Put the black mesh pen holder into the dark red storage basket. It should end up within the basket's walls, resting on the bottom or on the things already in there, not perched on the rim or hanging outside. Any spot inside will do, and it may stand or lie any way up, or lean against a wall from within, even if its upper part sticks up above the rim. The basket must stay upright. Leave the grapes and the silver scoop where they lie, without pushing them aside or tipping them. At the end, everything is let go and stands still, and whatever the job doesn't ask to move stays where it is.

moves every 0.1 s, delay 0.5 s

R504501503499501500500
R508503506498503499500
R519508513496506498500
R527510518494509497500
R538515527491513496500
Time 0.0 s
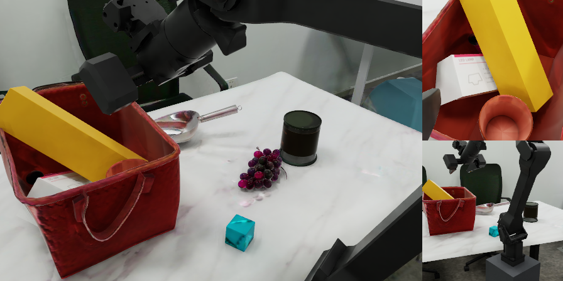C533 R468562374440564548561498579086

R544518531490515496500
R549521535490516496500
R549523535489517496500
R550524535489517495500
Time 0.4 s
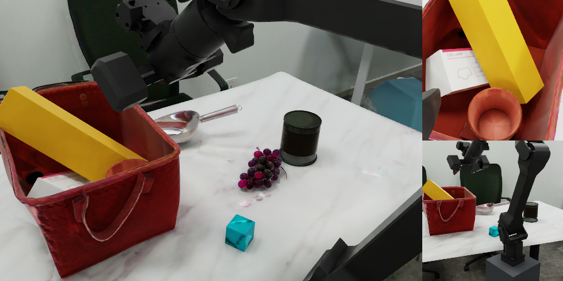C533 R474564377444567549566500575086

R550524535489517495500
R549525534489517495500
R549526534489517495500
R548526534489517495500
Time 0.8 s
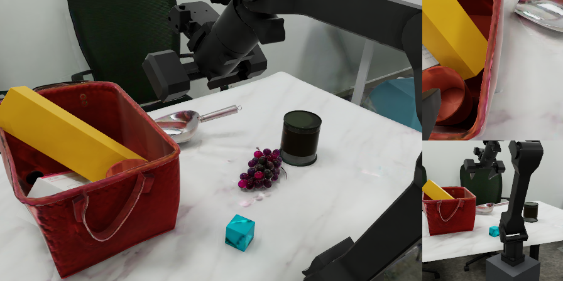C533 R492571390459577549580505559086

R548527534489517495500
R548527534489517496500
R547528533490517496500
R543525530491515496500
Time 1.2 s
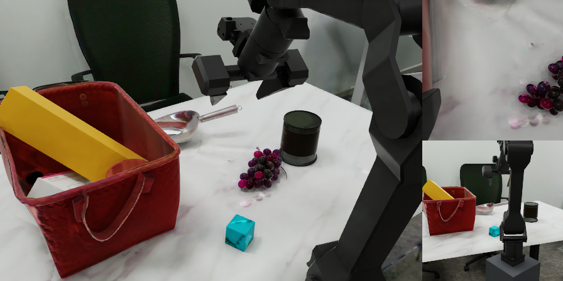C533 R512581403475586544592508537086

R537523526491513496500
R528518520493510497500
R523515516495509497500
R515510511497506498500
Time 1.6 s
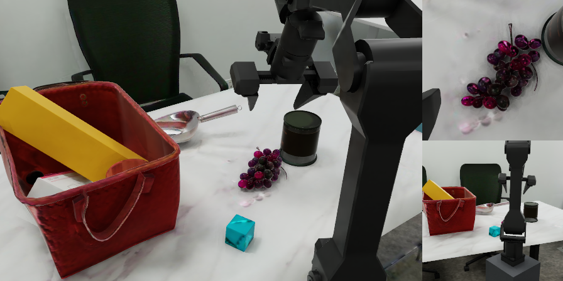C533 R531592416490593534599506514086

R509506507498504499500
R504503503
hold
hold
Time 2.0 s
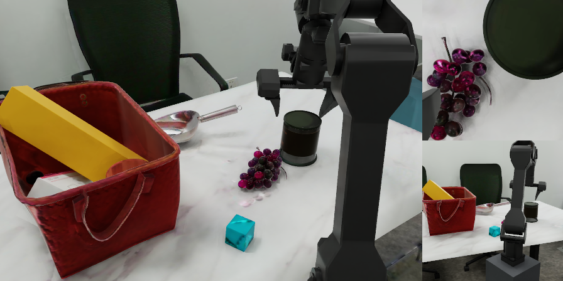C533 R545601425499597524600501496086

hold
hold
hold
R501501503
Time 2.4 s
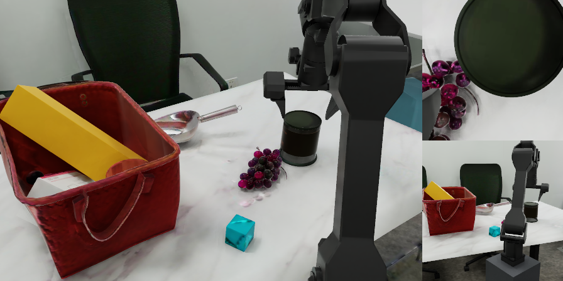C533 R549603428502598522600500492086

R502504506
R502509509
R502514510
R501513508
R501510506
R500509505
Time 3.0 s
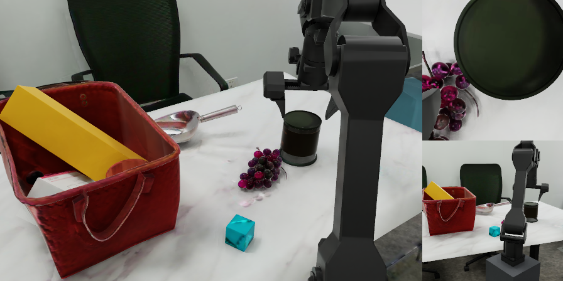C533 R549603428502598522600500492086

R500508506
R500508506
R500507507
R501508507
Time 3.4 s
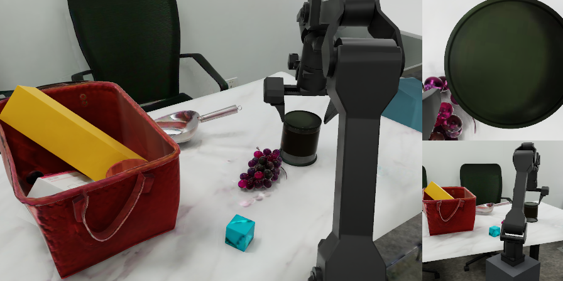C533 R550608432502598522600500491086

R501507507
R500505507
R500503506
R500502504
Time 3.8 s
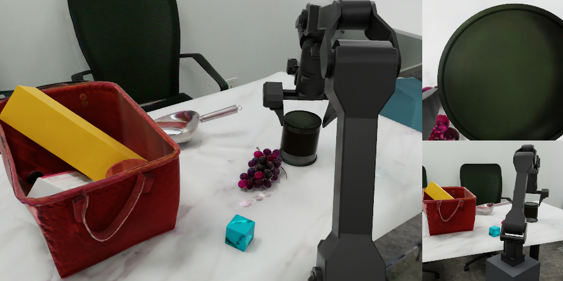C533 R550612434502598521600500491086

hold
hold
hold
hold
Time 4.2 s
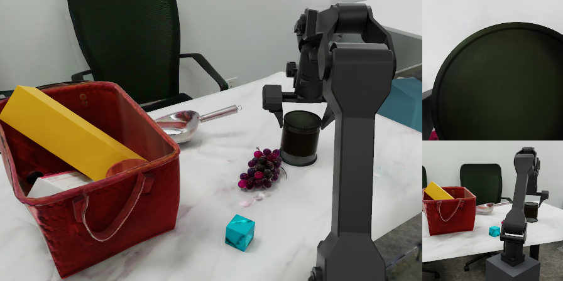C533 R550614436502598521600500491086

hold
R500500500500499500460
R500499500500499500460
R500500500500500500460
R500500500500500500460
R500500500500500500460
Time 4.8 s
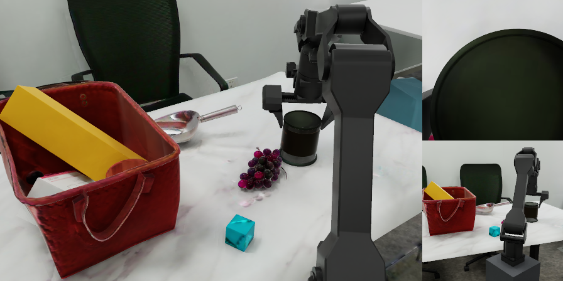C533 R550615437502598521600500491086

R500495500
R500490499
R500478500
R499469500
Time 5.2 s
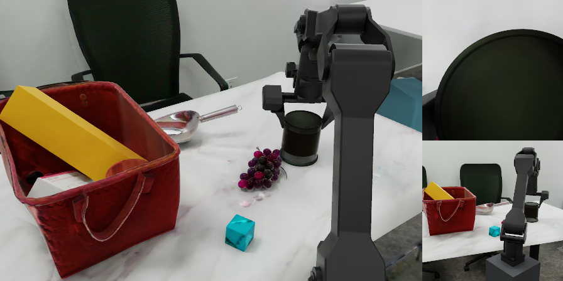C533 R550615437502598521600500492078

R493456496
R486449493501499501490
R472448486502495502490
R462452481503491502490
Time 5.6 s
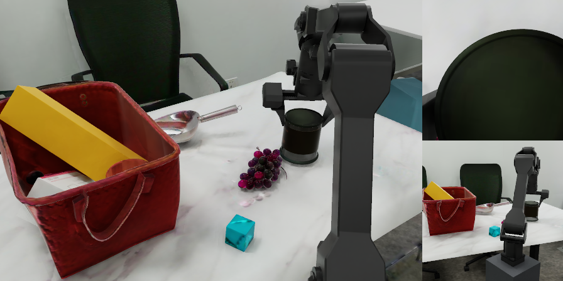C533 R550612437502598521600500492078

R452460476503488502490
R448465475505486503490
R446471473505485504490
R445474472505483504490
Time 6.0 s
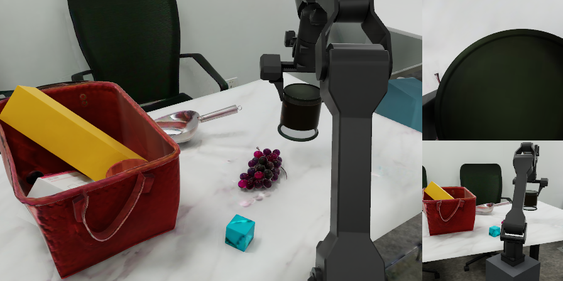C533 R546594435501598522600500493078

R444476472506481504490
R444477471506480504490
R443478471507480504490
R443480471507479504490
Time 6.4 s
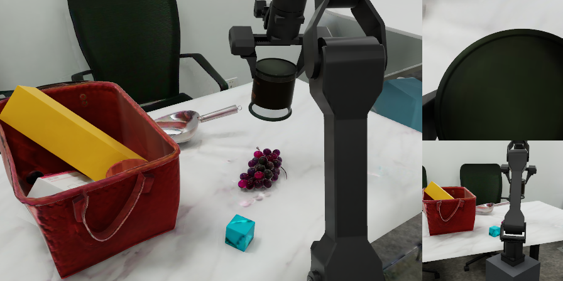C533 R527578426494596527599503510078

R442483471507479504490
R441484470507479504490
R442488470507480503490
R442491469507480503490
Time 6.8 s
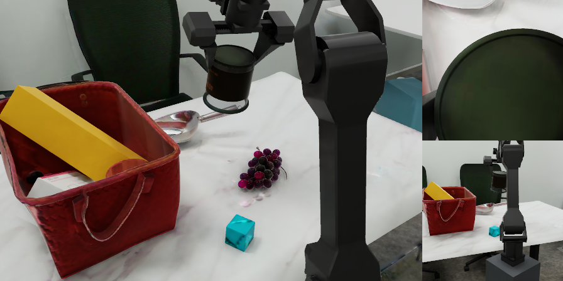C533 R505569416481593532593507535078

R443502470506481503490
R445511470505483503490
R453523475505486502490
R460529478505488502490
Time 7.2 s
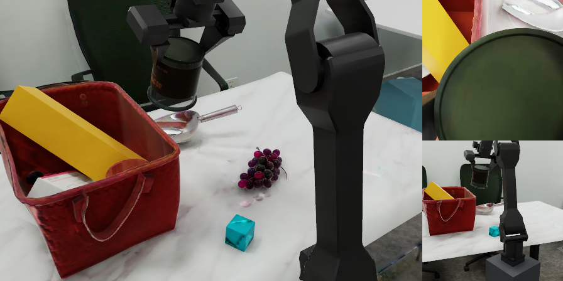C533 R481562404467588533579507561078

R472534483503491501490
R479534486502492501490
R488531490502494501490
R493529491502496501490
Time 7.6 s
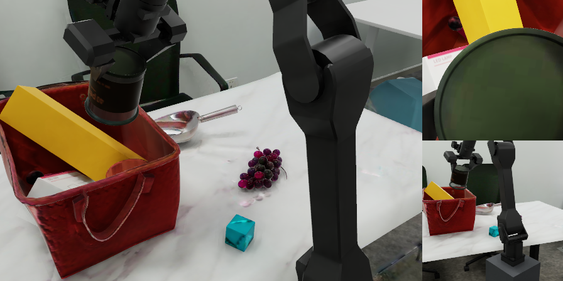C533 R458564393455584530561504579078

R497523493
R499518495501498500490
R500512497
R500509498
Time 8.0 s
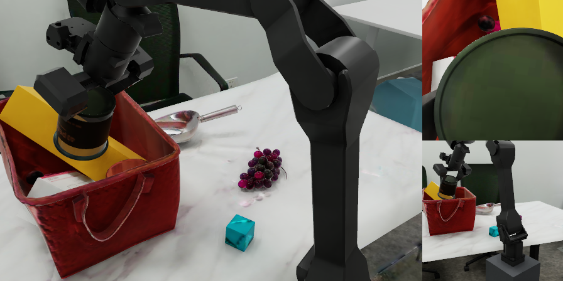C533 R448577386450582528550501586078

R500503500
hold
hold
hold
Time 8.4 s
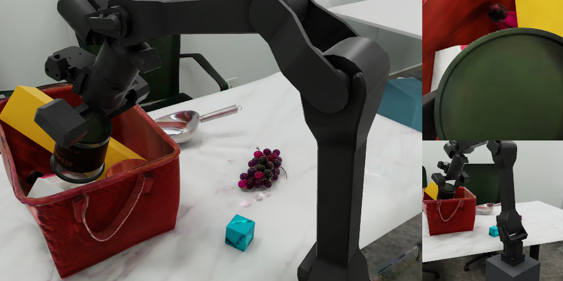C533 R446586383449582527547501588078

hold
R500502500
R500504501
R500505500
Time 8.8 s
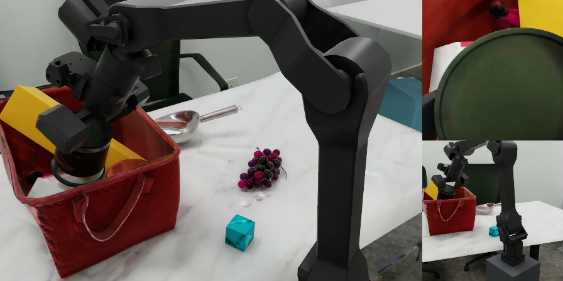C533 R446587383449581527547500588078

R500504500
R500505500
R500504500
R499505499
R500504500
R500505501
R499504500
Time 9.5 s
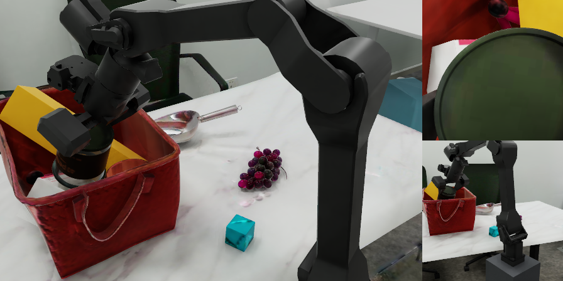C533 R446589384449581527547500588078

R500504500
R500505500
R500505499
R501504499
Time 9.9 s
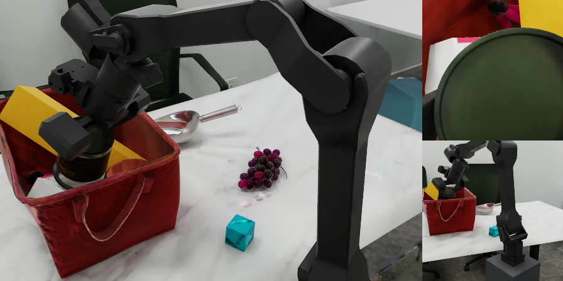C533 R446591384449581527547500588078

R500500500
R500500500
hold
hold
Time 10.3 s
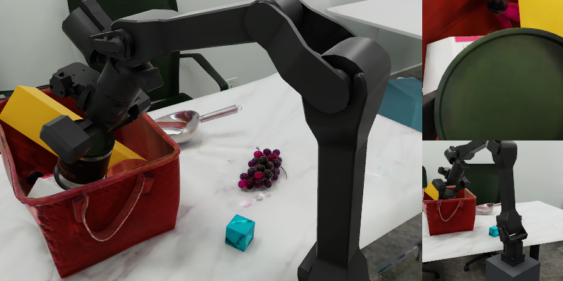C533 R446592384449581527547500588078

hold
hold
R500501500500500500514
R500501500500500500509
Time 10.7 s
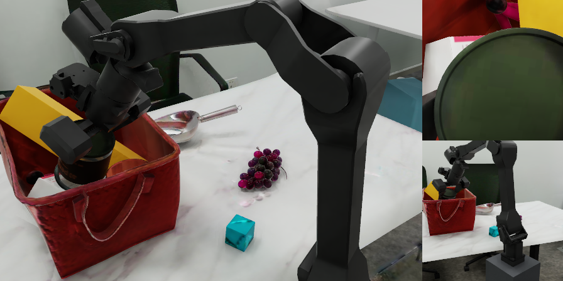C533 R446592384449581528547500588078

R500501499500500500509
hold
hold
hold
hold
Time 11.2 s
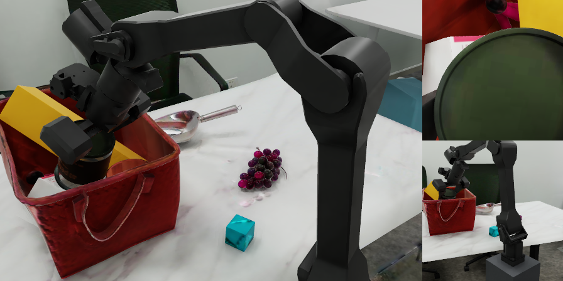C533 R446592384449581528547500588081

R501498499
R502496499
R504490498
R506486498
R508480497
R508475496
R510468496
